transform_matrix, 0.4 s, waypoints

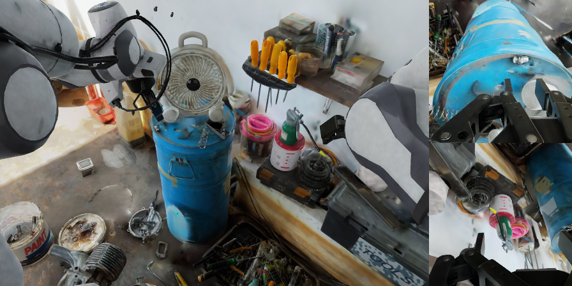R 351 -300 739, 49 3 -87, -2 100 2, 88. L 628 143 605, 14 -23 -96, 90 44 2, 33. Camera -110 5 1150, 74 -4 -67, -3 -100 2
right matrix: -0.869 -0.024 0.494 0.351 -0.010 1.000 0.029 -0.300 -0.494 0.020 -0.869 0.739; gripper: 0.088
left matrix: -0.420 0.896 0.140 0.628 0.867 0.442 -0.231 0.143 -0.269 0.024 -0.963 0.605; gripper: 0.033

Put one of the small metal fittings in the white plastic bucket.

left matrix: -0.415 0.897 0.152 0.627 0.862 0.441 -0.252 0.147 -0.293 0.026 -0.956 0.568; gripper: 0.034
